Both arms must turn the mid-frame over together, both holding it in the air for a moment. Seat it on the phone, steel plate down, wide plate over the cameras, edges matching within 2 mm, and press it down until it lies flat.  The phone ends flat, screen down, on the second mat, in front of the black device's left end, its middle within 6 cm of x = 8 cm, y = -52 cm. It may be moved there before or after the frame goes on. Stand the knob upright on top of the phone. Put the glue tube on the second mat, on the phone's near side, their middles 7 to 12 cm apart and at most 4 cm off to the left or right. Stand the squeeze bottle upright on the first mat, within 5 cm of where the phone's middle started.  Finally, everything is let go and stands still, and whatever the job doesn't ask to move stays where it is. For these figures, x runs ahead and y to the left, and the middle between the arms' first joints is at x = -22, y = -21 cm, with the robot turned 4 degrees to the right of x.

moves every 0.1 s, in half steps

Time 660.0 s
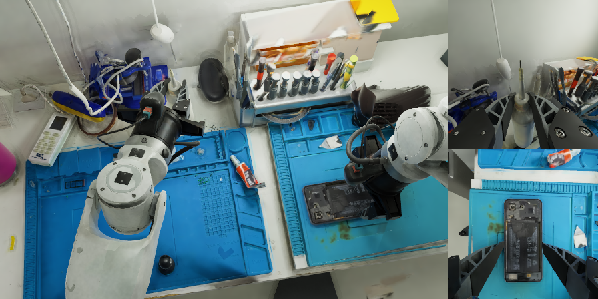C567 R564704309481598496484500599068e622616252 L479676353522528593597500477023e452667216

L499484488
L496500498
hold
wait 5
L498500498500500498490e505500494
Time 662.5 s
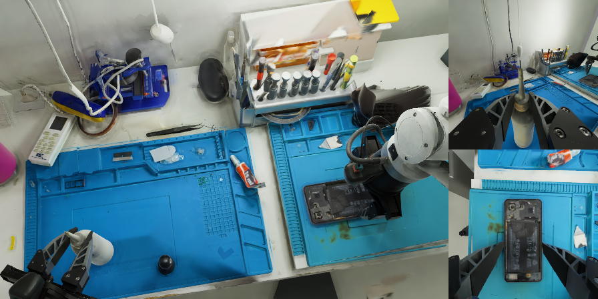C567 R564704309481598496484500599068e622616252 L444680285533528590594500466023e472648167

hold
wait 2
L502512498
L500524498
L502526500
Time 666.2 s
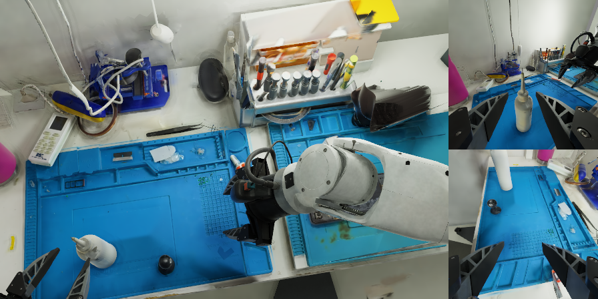C567 R499702298439579501499498600068e608631268 L441681276533527590594500466050e473644163

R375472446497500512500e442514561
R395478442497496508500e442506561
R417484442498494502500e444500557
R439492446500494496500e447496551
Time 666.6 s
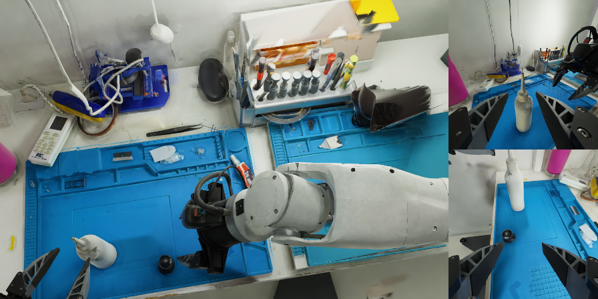C567 R483701288437577498499502600068e598632277 L441681276533527590594500466050e473644163

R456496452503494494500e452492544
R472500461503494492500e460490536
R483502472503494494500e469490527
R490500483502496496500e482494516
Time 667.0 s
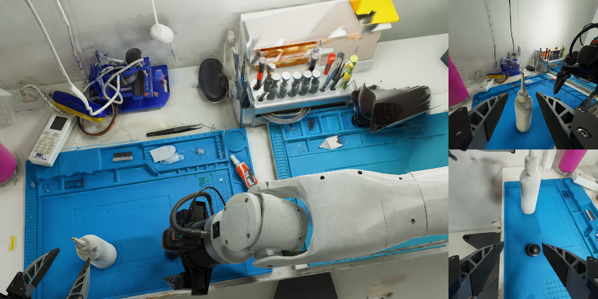C567 R477702279441581497496501600068e591631284 L441681276533527590594500466050e473644163

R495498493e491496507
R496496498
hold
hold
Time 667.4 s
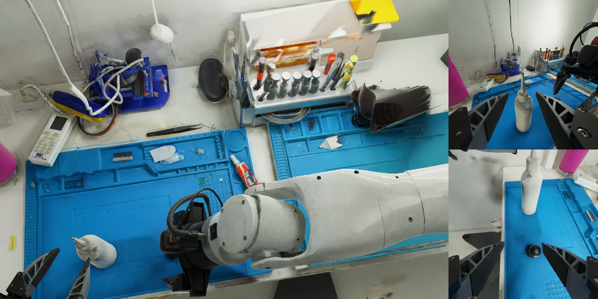C567 R477701279442581497495500600068e590631284 L441681276533527590594500466050e473644163

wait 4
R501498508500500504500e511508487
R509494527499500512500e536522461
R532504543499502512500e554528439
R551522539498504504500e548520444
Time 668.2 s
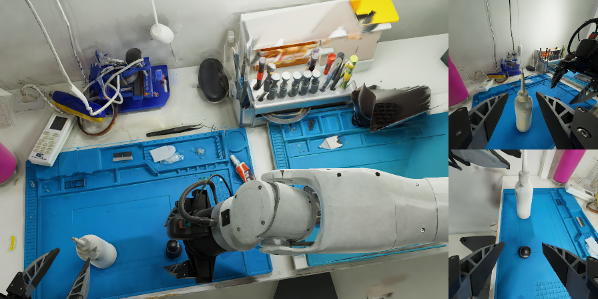C567 R478699284435576497493499600069e595634279 L441681276533527590594500466050e473644163

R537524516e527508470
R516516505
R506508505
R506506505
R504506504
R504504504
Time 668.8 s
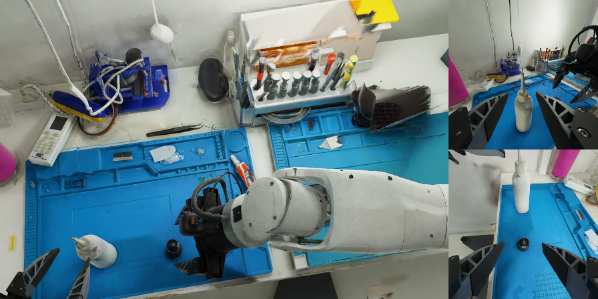C567 R481701285436576496495500600069e598635276 L441681276533527590594500466050e473644163

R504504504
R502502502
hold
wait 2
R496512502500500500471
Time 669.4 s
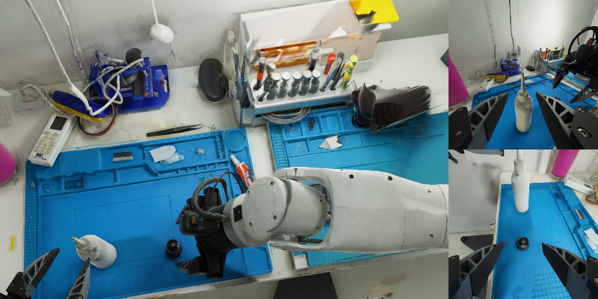C567 R481701286436577497495500600063e598635276 L441681276533527590594500466050e473644163

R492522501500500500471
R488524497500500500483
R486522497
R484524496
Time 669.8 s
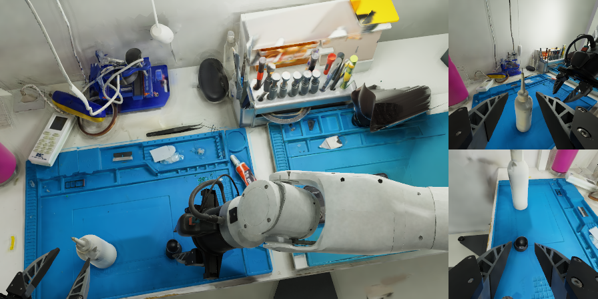C567 R480706286436577497495500600041e596637276 L441681276533527590594500466050e473644163

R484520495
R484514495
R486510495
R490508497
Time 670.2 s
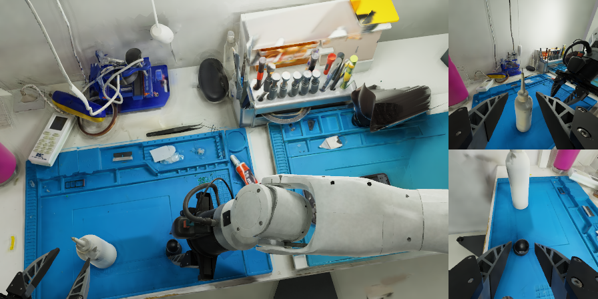C567 R478709286436577497495500600041e593639276 L441681276533527590594500466050e473644163

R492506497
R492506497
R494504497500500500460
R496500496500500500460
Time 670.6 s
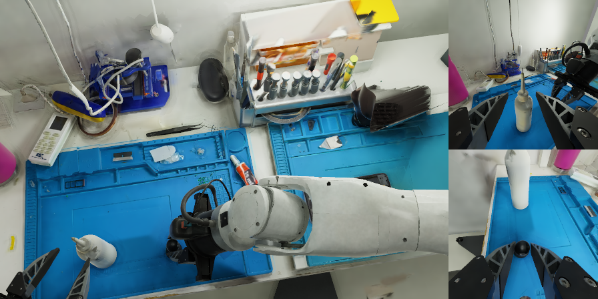C567 R477710286436577497495500600024e592639276 L441681276533527590594500466050e473644163

R498500498500500500474
R498500498500500500478
R498500498500500500478
R498500496498498500478
R498488496
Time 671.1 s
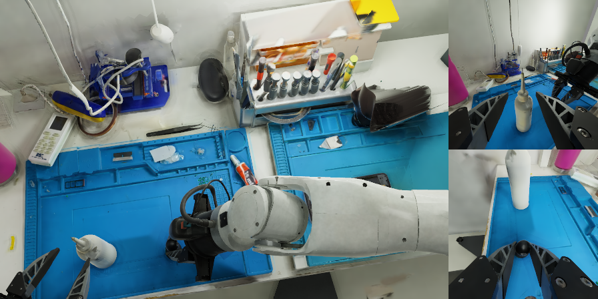C567 R477710286436577497495500600022e592639276 L441681276533527590594500466050e473644163

R498476498
R498470500
R498468500
R498468498
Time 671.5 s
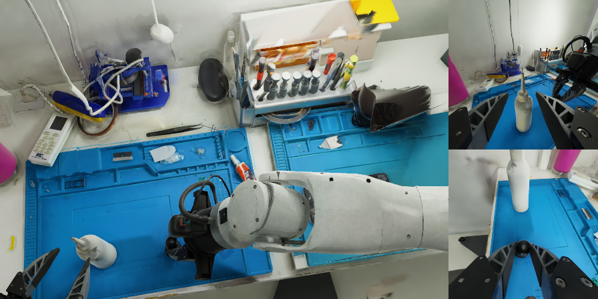C567 R477706286437577496495501600022e593638277 L441681276533527590594500466050e473644163

R496464498
R498464500
R498464500
R498476500
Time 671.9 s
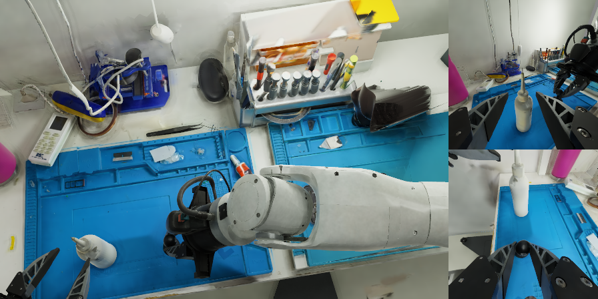C567 R477700286436577496495501600022e594637278 L441681276533527590594500466050e473644163

R498486500
R498494498e501490506
R498494498
R498492500
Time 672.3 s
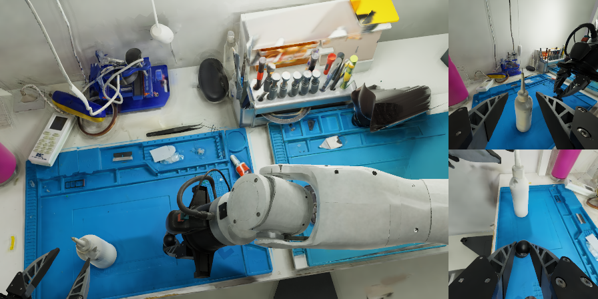C567 R477700286437577496495501600022e594636278 L441681276533527590594500466050e473644163

R498492500
R498496498
hold
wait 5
R498498500500502502490e502502496
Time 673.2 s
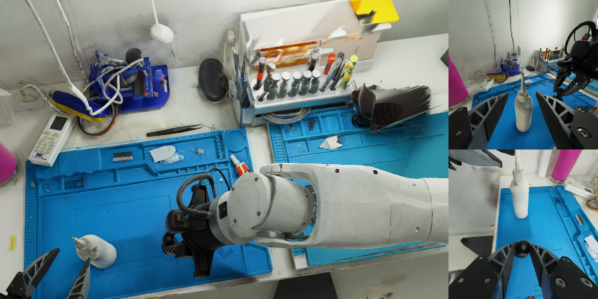C567 R477699286436577496495501600022e594635279 L441681276533527590594500466050e473644163

R494494499500504504490e503508490
R490488499497506508490e504516484
R486482503495508510490e504522476
R485480505493512511490e505528468
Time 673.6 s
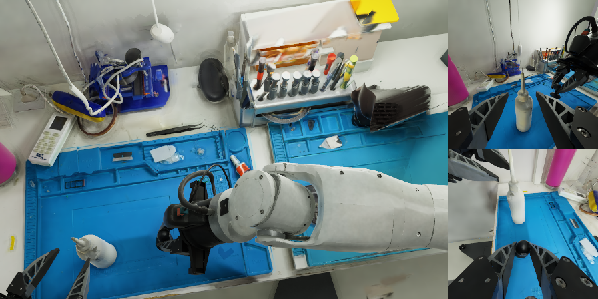C567 R474695287431573499500502600022e595639275 L441681276533527590594500466050e473644163

R487476507491514515490e506534460
R491476509490518517490e509536451
R498478516490522517490e509538443
R508482523489524515490e510538435
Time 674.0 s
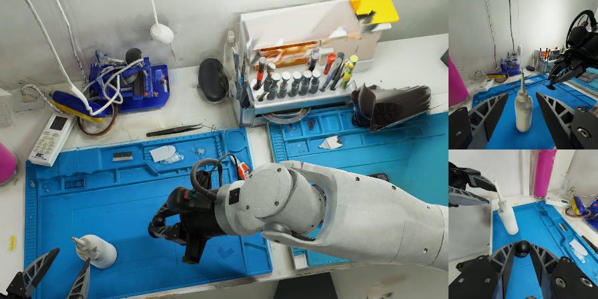C567 R473689292423564505513508599022e597645265 L441681276533527590594500466050e473644163

R521486530487526515490e511536429
R537492536487530513490e514530421
R555502539489534511490e516524415
R570512541489534507490e519518409
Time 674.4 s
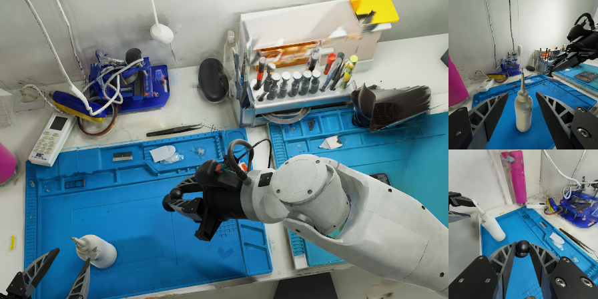C567 R481685303420557520534515593022e600650250 L441681276533527590594500466050e473644163

R589524539488536503490e519512407
R605532536488536499490e519504403
R620540529490536495490e519494403
R631544520491536491490e521486404
